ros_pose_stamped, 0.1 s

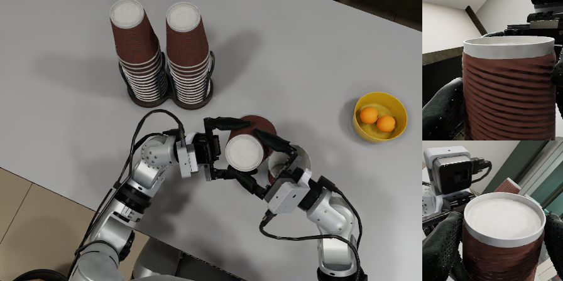R 292 15 287, 23 97 8, 77 -23 59, 65. L 306 17 267, 25 -88 41, -71 -45 -54, 71. Camera 67 -16 961, 31 13 -94, 38 -92 0
right_pose: {position: {x: 0.2915, y: 0.0150, z: 0.2868}, orientation: {x: -0.371, y: -0.566, z: -0.691, w: 0.255}}
right_gripper: {position: 0.0653}
left_pose: {position: {x: 0.3058, y: 0.0170, z: 0.2668}, orientation: {x: 0.308, y: -0.447, z: 0.795, w: 0.271}}
left_gripper: {position: 0.0709}

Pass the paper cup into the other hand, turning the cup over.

right_pose: {position: {x: 0.2918, y: 0.0148, z: 0.2870}, orientation: {x: -0.371, y: -0.566, z: -0.691, w: 0.254}}
right_gripper: {position: 0.0619}
left_pose: {position: {x: 0.3030, y: 0.0234, z: 0.2657}, orientation: {x: 0.309, y: -0.450, z: 0.793, w: 0.270}}
left_gripper: {position: 0.0780}
